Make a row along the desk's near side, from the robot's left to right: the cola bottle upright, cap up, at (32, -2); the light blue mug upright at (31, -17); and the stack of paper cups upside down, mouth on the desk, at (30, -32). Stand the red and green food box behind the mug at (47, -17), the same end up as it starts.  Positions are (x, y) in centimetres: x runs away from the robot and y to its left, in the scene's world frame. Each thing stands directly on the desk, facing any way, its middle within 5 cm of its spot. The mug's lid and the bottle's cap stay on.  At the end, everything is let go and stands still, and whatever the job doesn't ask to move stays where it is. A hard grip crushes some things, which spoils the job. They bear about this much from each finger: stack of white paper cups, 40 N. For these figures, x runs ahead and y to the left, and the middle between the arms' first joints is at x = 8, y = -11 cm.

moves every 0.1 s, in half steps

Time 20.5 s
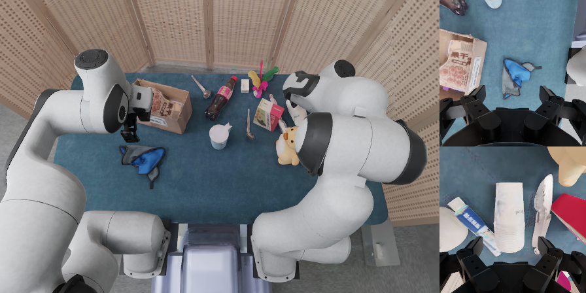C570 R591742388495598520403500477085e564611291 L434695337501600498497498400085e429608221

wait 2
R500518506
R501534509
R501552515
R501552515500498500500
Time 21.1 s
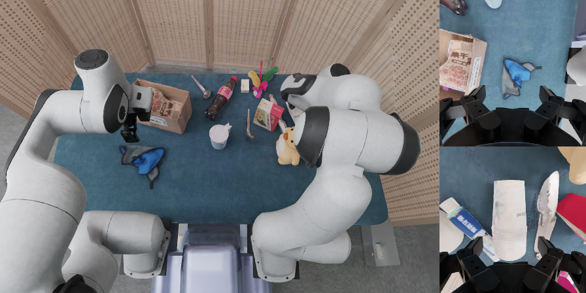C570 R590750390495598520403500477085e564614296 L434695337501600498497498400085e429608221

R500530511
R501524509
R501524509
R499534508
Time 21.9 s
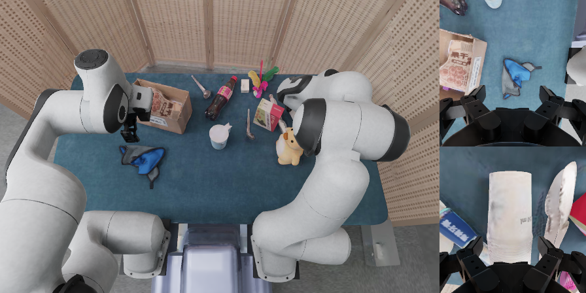C570 R590760392495598520403499476085e566620304 L434695337501600498497498400085e429608221

R500516506
R501512504
R501512504
R501512503
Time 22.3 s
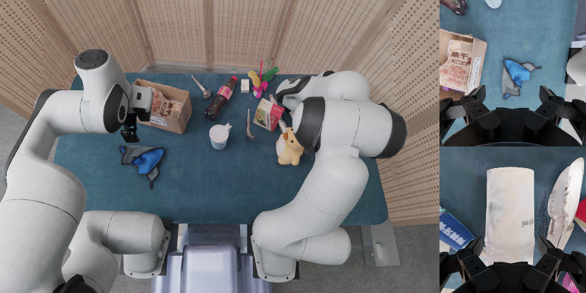C570 R590763393495598520403499476085e567622306 L434695337501600498497498400085e429608221

R501506504
hold
hold
hold
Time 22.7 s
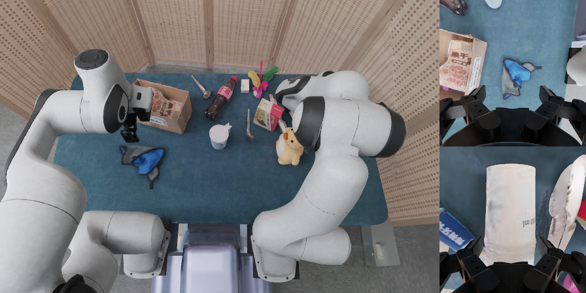C570 R590763394495598520403499476085e567622307 L434695337501600498497498400085e429608221

hold
R501500498500500500460
R500500500500500500460
R500500500500500500460
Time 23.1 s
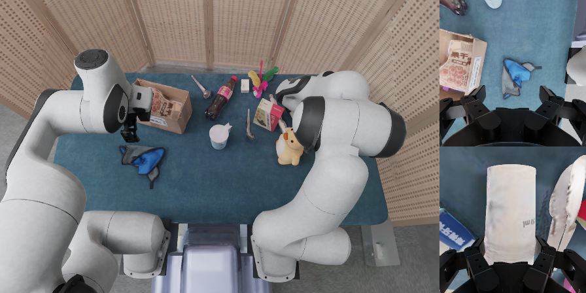C570 R590764394495598520403499476072e567622307 L434695337501600498497498400085e429608221

R500498500500500500460
R500500500500500500460
R500498500500500500460
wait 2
R500478500
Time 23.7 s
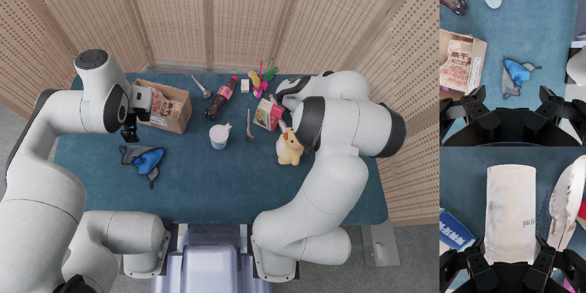C570 R590763394495598520403499476071e567622306 L434695337501600498497498400085e429608221

R500456500
R501436498
R499434496
R499438496
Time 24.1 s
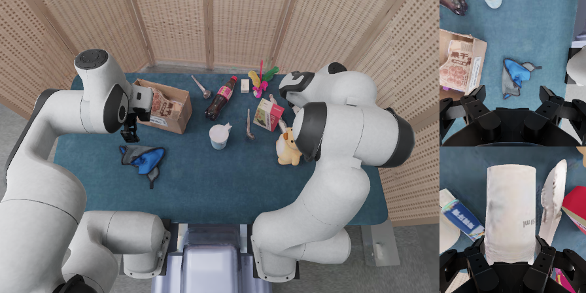C570 R590752394494598520403499476071e565616300 L434695337501600498497498400085e429608221

R501438496
R501464498
R501490498
R501510498
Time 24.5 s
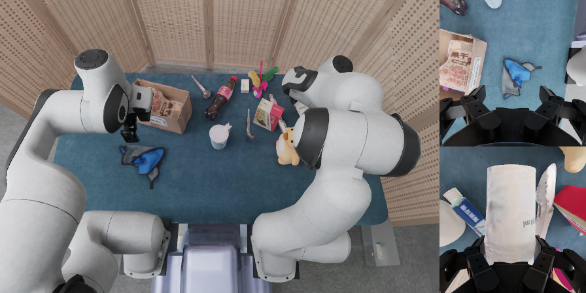C570 R590744393494598520403499476071e564613294 L434695337501600498497498400085e429608221

R502504501
hold
hold
hold
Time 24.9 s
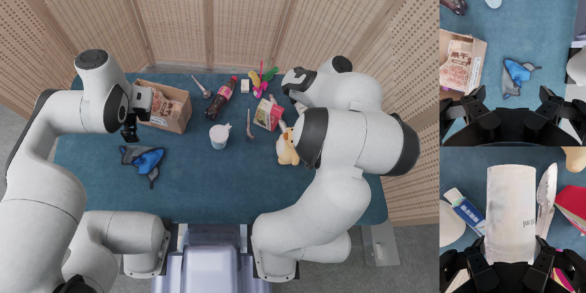C570 R590744394494598520403499476071e563613295 L434695337501600498497498400085e429608221

hold
R493482495496494499490
R484464492492488497490
R472444488491484497490
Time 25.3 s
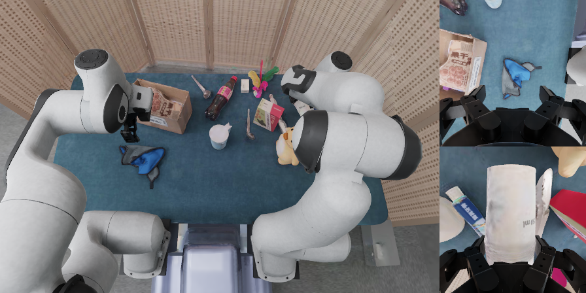C570 R588741393495598517404500472071e563612293 L434695337501600498497498400085e429608221

R470438488489484496490
R470442483485482495490
R471442481485482495490
R469444479484482492490
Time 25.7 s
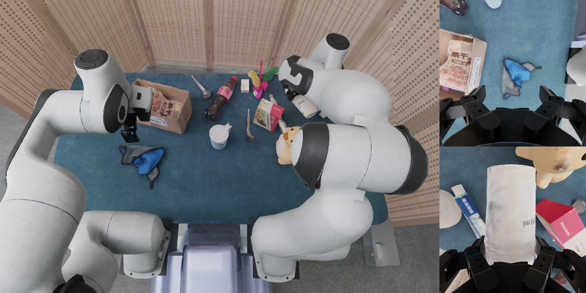C570 R581727389497600506410500457071e560607284 L434695337501600498497498400085e429608221

R469446474484480492490
R466450469481478489490
R466452465481476489490
R466458458477476486490
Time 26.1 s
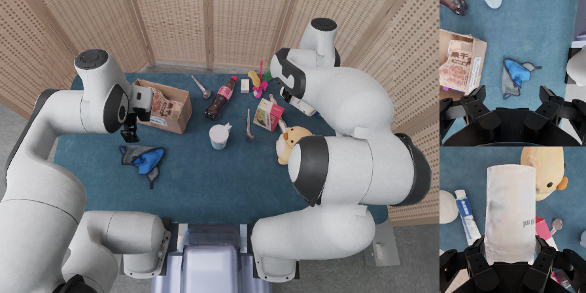C570 R574717383504600494417500444071e558605278 L434695337501600498497498400085e429608221

R467462456478476484490
R468472453477476481490
R469478449479476480490
R470486445480478478490
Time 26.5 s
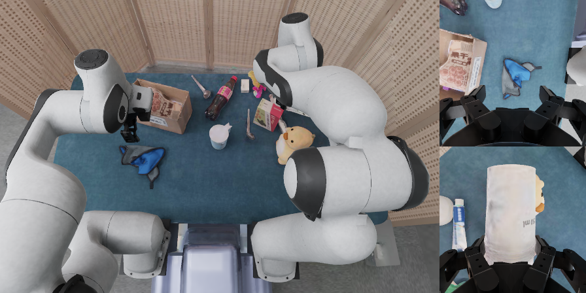C570 R567711371523595478431500428071e555604274 L434695337501600498497498400085e429608221

R473490444480478478490
R474498440479478476490
R476502441481480474490
R477510439483480475490
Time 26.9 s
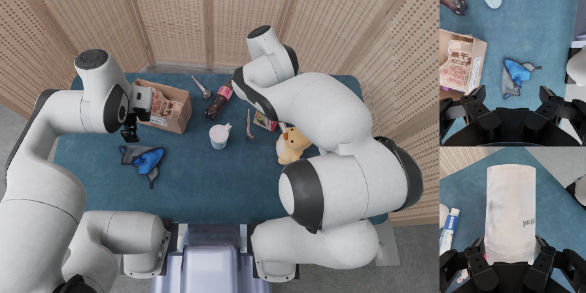C570 R561711358543585470444500417071e552603271 L434695337501600498497498400085e429608221

R479512438483480475490
R481516438484480473490
R481518440487480472490
R481520440487482472490
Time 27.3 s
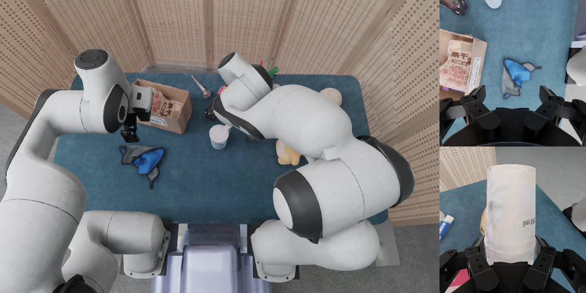C570 R557714345564570469457500410071e549603270 L434695337501600498497498400085e429608221

R481522438487482472490
R483522441488482473490
R481522440491482471490
R482524443491482471490
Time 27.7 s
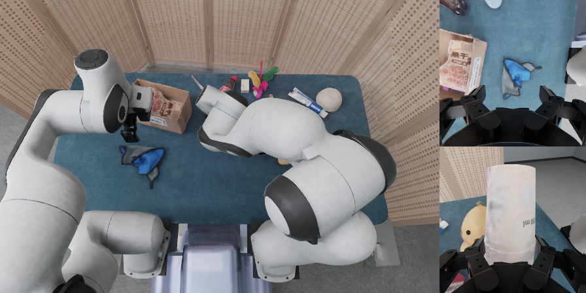C570 R554718334579555473468500405071e545604272 L434695337501600498497498400085e429608221

R481528445491482471490
R482534447492484474490
R484536450494486475490
R484542454495486477490
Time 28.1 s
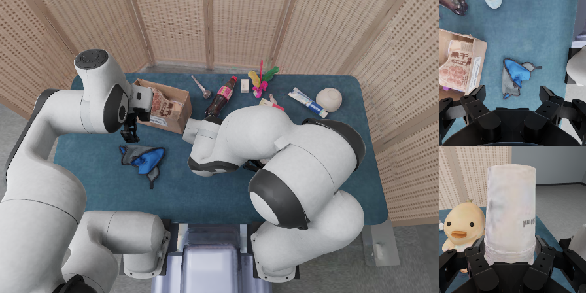C570 R549726321592534483482500402071e537608280 L434695337501600498497498400085e429608221

R485548459497486478490
R487554464498490480490
R490558469497492484490
R490562480498494489490
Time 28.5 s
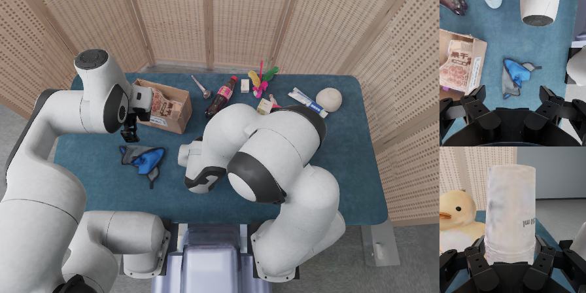C570 R547738313597521490490500401071e527616291 L434695337501600498497498400085e429608221

R491562484499494491490
R493536491
R497532497499500497490
R497532501
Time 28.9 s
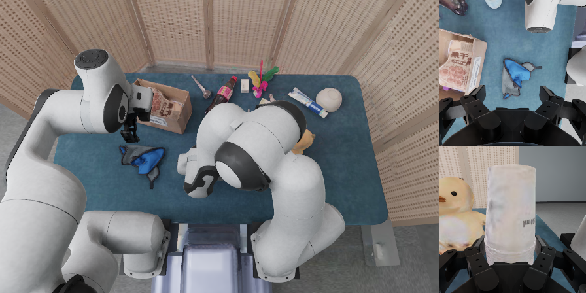C570 R546747311598518492492500400071e522623298 L434695337501600498497498400085e429608221

R497544497499500497490
R498530495
R496518499
R497516501
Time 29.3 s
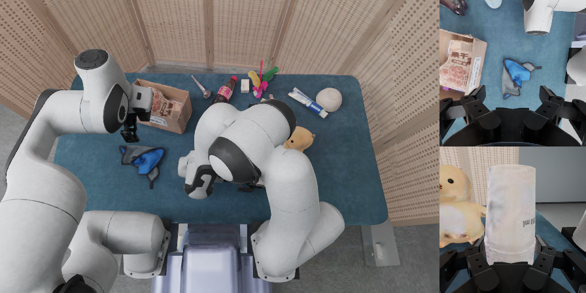C570 R546752311598517493492500400071e519629302 L434695337501600498497498400085e429608221

R500520500
R500520500
R497516501
R498514499
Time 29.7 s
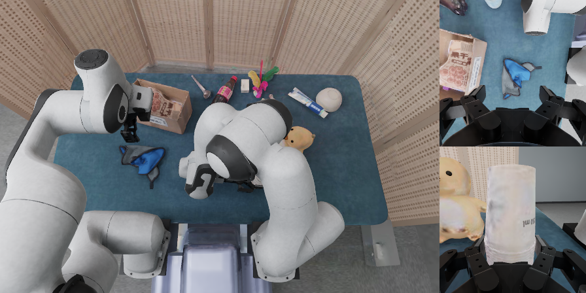C570 R546756311598517493492500400071e517631304 L434695337501600498497498400085e429608221

R499516497
R498514499
R497508501
hold
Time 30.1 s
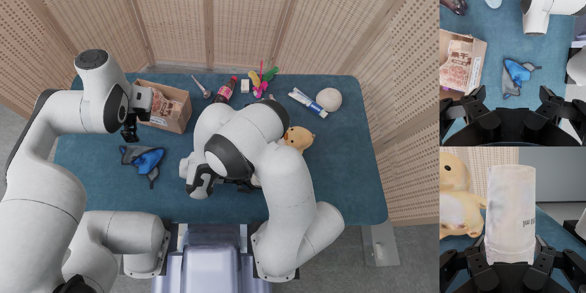C570 R546758311598517493492500400071e517633305 L434695337501600498497498400085e429608221

hold
hold
R499500497498500499514
R498500499498500499514
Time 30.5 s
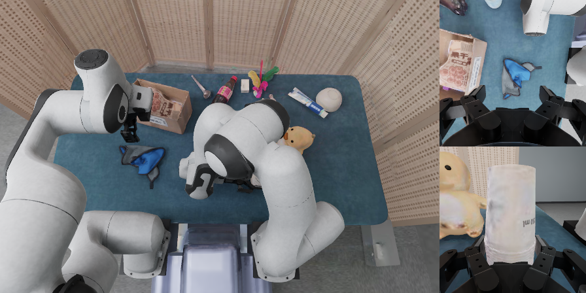C570 R546758311598517493493500400074e516633305 L434695337501600498497498400085e429608221

R498500499500500500514
R498500499500500500508
hold
hold
R481496500 L502502501
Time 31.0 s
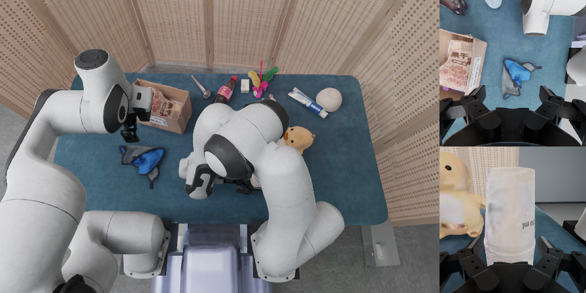C570 R546758311598517493492500400085e516633305 L434695337501600498497498400085e429608221

R461494501
R440486509501500503500 L506504500501498498500
R437484512500502506500 L508506501499498496500
R454474522502508520500 L510508501
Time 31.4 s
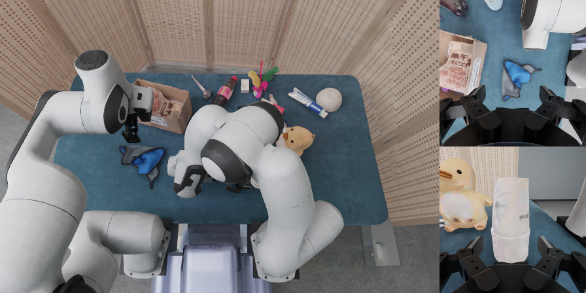C570 R534756312597521492491500400085e515631302 L435696337503600497498497400085e429608221

R472468531502512530500 L510510501499498496500
R494464536504512537500 L512510502500498494500
R504470531505510535500 L513512500501496492500
R508476526505510535500 L516516502501496492500
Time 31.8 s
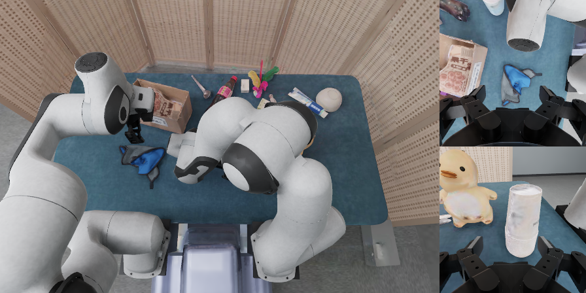C570 R531749320588545485483500402085e527618294 L437698338507600498500498400085e429608222

R505474529506510536500 L520520503501496490500
R507472534508510537500 L526522505500494487500
R510472533507510534500 L527524503500494487500
R509474535507512534500 L528526504501494485500
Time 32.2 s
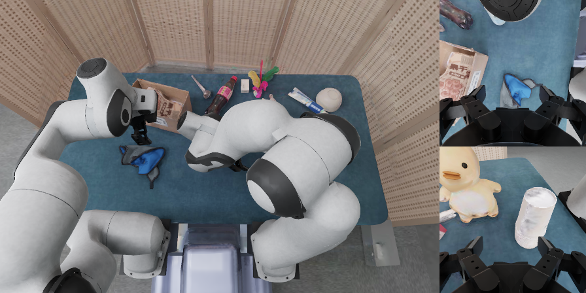C570 R532743328571568481474500403085e538608281 L443702338516599498504498400085e427607224

R510472539509512535500 L533528503502492484500
R513470543511510536500 L533530503502492482500
R515472543511510536500 L535532504502492482500
R515474548511510536500 L539534505503490480500
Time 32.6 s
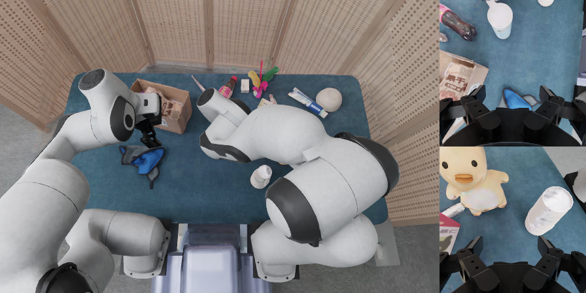C570 R534736337549585482466500406085e546603270 L450709339529596501510498401085e425606226

R518472551512510534500 L540536506503490480500
R520472552512508532500 L544538507503490478500
R519474553511508529500 L544540507504488476500
R523476555512508527500 L545542510507488475500
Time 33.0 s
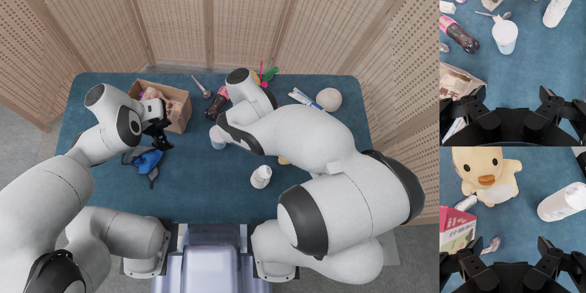C570 R539730349527595488459500409085e551601264 L459716340544590506519498402085e422605232

R523478557510508525500 L548542508507488475500
R525478555509506522500 L552544510507486473500
R524480557508504520500 L549544511509486474500
R528482559509504518500 L549544511511486474500
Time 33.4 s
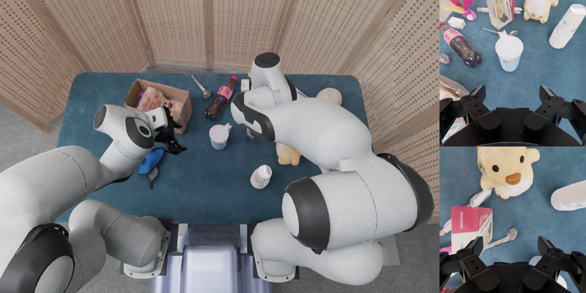C570 R543726360513599493455499410085e553601264 L468724341557581515527498404085e418603242

R528486559507504515500 L549542511511486474500
R531486557506504513500 L550542515512484472500
R529488557507502511500 L547540518511484474500e552494582
R517494536504502506500 L529524514508490484500
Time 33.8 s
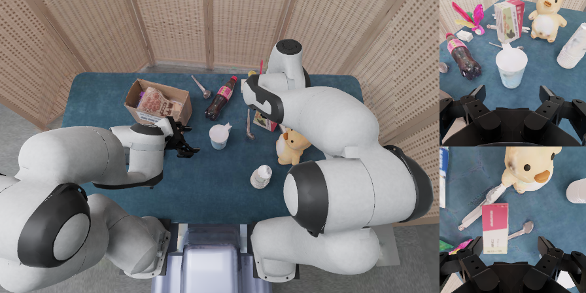C570 R550723373503600498453500412085e554602269 L479734343570566528538499408085e423601259

R516496527501502503500 L524522510509492486500
R513496528501500503500 L526516511510490484500
R520492534502500505500 L529526508510490484500
R516496520 L519520507505494491500
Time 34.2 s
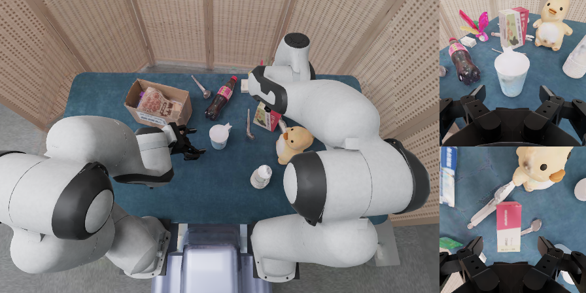C570 R554722378500600500452500412085e555603273 L484738345574557535544499410085e430602268

R504498506 L514508509507494492500
R498500499 L513508507505494491500
L514514503505496491500
L511512504505496493500
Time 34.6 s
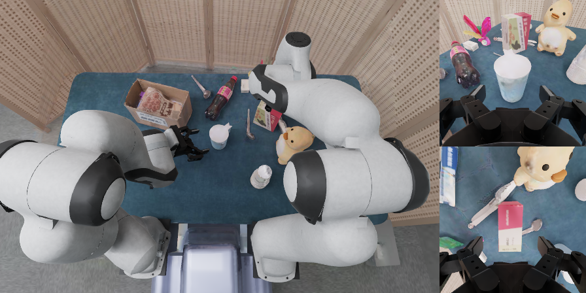C570 R553722379500600500452500412085e555603273 L486741346576552540547499412085e434603273

L510506508505496493500
L511508506505496493500
L511510504505496493500
L507506505
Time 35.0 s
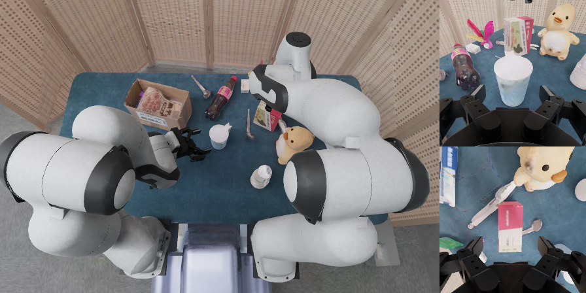C570 R554722379500600500452500412085e555603273 L488742346577547543549499413085e437604277

L506500502
L501498503
hold
hold
L516508510
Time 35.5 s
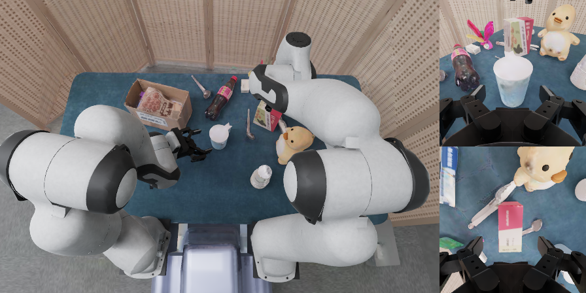C570 R554722379500600500452500412085e555603273 L489742347577547544550500413085e438604278

L532516518
L545524522
L539524522
L529518519
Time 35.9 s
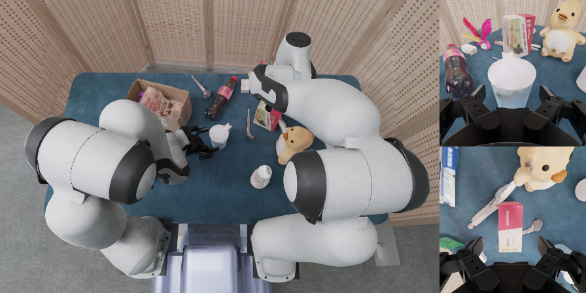C570 R554722379500600500452500412085e555603273 L496746350577547543549500413085e445607283

L517510512
L516510508
L516508510
L518510510
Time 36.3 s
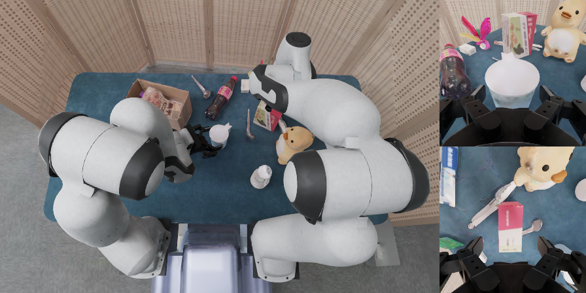C570 R554722379500600500452500412085e555603273 L500749352577547544550500413085e449609286

L514508509
L510506508
L513506507
L514508507
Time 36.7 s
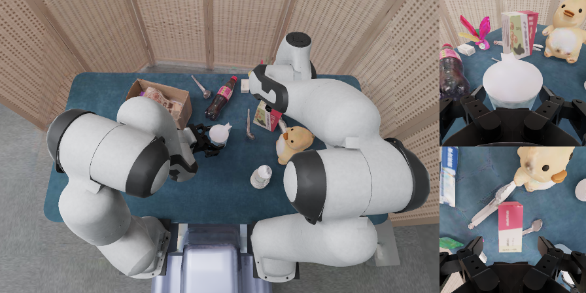C570 R554722379500600500452500412085e555603273 L502750354577547544550500413085e451610287

L511508506
L503504503
hold
hold
hold
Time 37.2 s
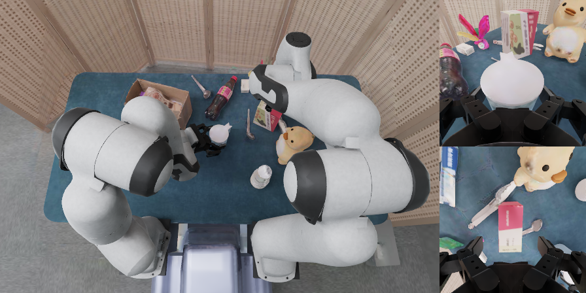C570 R554722379500600500452500412085e555603273 L503751354577547544550500413085e452611288

L502498501500500500460
L500498500500500500460
L500498500500500500460
L500500500500500500460
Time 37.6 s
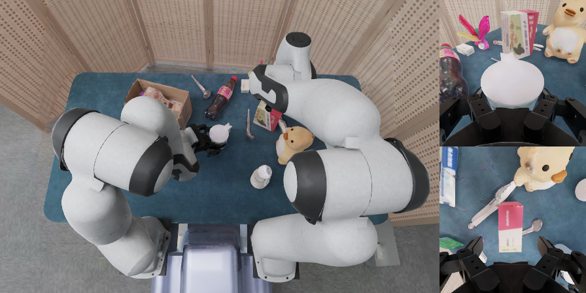C570 R554722379500600500452500412085e555603273 L503751354577547544550500413072e452611288

L500500500500500500460
L500498500500500500460
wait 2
L500488500
L500478500
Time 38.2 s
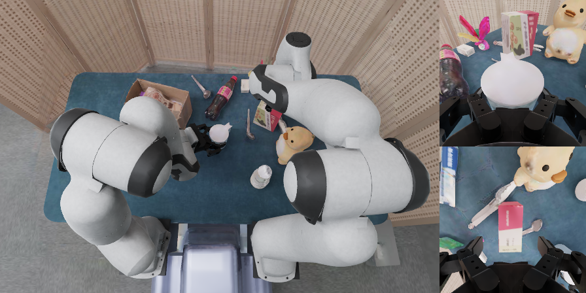C570 R554722379500600500452500412085e555603273 L503749355577547544550500413072e451610287

L500468500
L501466498
L501482498
L501496498
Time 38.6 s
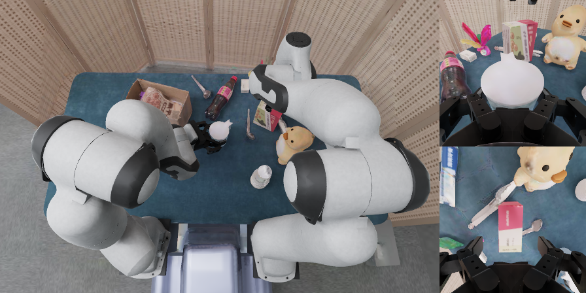C570 R554722379500600500452500412085e555603273 L503744355576547544550500413072e447607282

L501504498
hold
hold
hold
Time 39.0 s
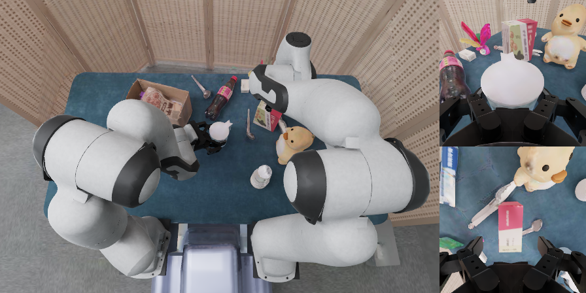C570 R554722379500600500452500412085e555603273 L503744354577547544550500413072e447607283

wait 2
L503500480500510500490
L506500460500522500490
L506498441500530500490
L505496436501532498490
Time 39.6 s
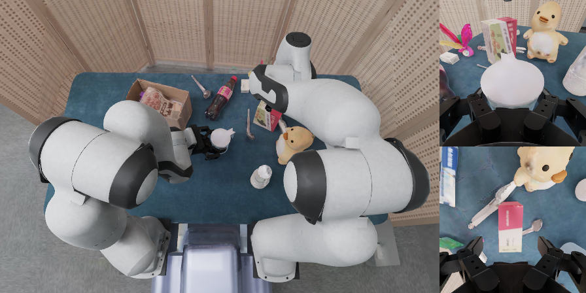C570 R554722379500600500452500412085e555603273 L505744345583547530534500406072e446607282

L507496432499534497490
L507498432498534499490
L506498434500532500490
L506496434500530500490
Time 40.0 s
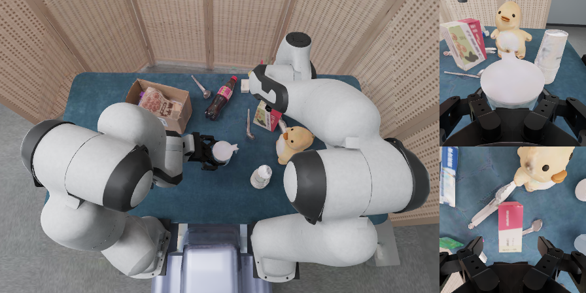C570 R554722379500600500452500412085e555603273 L507744330588547508509500400067e444606280

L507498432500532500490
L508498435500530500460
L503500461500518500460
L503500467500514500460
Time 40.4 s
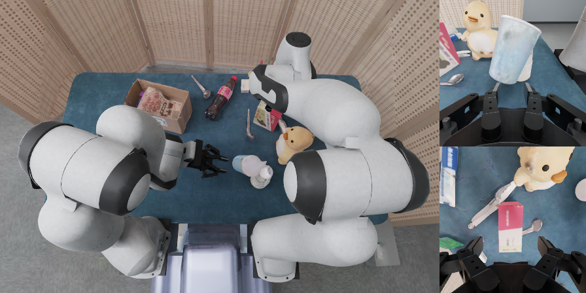C570 R554722379500600500452500412085e555603273 L508744319588547492491500400032e444605279

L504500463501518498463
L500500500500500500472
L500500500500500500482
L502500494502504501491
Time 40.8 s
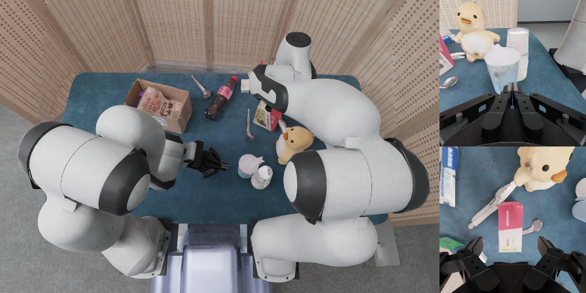C570 R554722379500600500452500412085e555603273 L508744318587547489487500401001e443605279

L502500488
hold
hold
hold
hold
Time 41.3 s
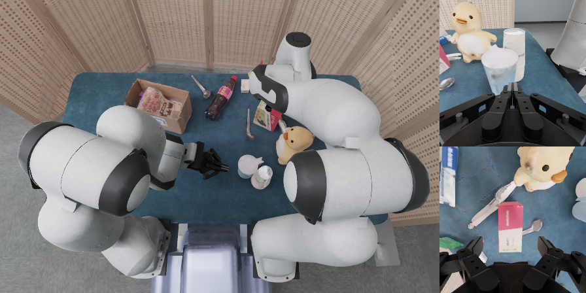C570 R554722379500600500452500412085e555603273 L508744316587547487485500401001e444605279

L513500507500500500540
L523500512500500500540
L532500518500500500540
L528504518499500502540
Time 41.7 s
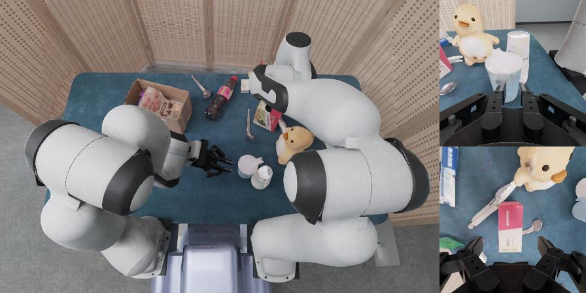C570 R554722379500600500452500412085e555603273 L513743319587547487485500401026e445606280

L523502514499500502540
L514502509500500500540
L513502507500500500540
L513504507500500500537
